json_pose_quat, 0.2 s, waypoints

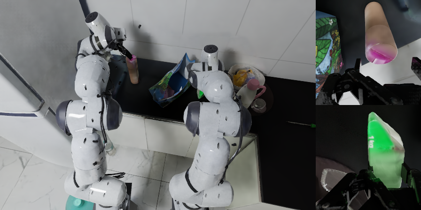R 662 -335 105, 13 -13 -98, 70 71 0, 47. L 746 167 273, 29 -28 -91, 71 71 0, 82. Camera -121 -50 1087, 53 2 -85, 2 -100 -1
{"right": {"position": [0.662, -0.335, 0.105], "rotation": [0.087, 0.379, 0.920, -0.037], "gripper": 0.047}, "left": {"position": [0.746, 0.167, 0.273], "rotation": [0.193, 0.374, 0.904, -0.078], "gripper": 0.082}}

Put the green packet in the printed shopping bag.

{"right": {"position": [0.658, -0.334, 0.134], "rotation": [0.088, 0.386, 0.918, -0.037], "gripper": 0.007}}
